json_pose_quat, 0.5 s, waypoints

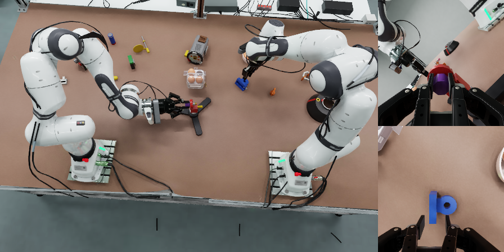R 473 -282 92, -16 14 -98, 67 -71 -21, 41. L 254 42 137, 11 -99 4, -68 -10 -72, 26. Camera -302 10 1276, 36 1 -93, 6 -100 1
{"right": {"position": [0.473, -0.282, 0.092], "rotation": [0.096, -0.925, -0.365, 0.046], "gripper": 0.041}, "left": {"position": [0.254, 0.042, 0.137], "rotation": [0.229, 0.295, -0.629, 0.682], "gripper": 0.026}}

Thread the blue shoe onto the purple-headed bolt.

{"right": {"position": [0.472, -0.273, 0.094], "rotation": [0.111, -0.924, -0.362, 0.045]}, "left": {"position": [0.252, 0.044, 0.122], "rotation": [0.228, 0.302, -0.639, 0.670], "gripper": 0.000}}
